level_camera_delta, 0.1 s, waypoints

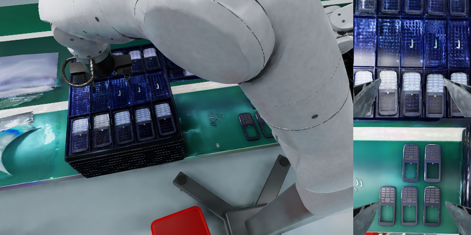R 339 580 525, -4 97 26, 98 -1 17, 81. L -184 472 426, -6 97 25, 98 0 21, 82. Camera 762, -1 83 56, 100 1 0

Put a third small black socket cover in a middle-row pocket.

done
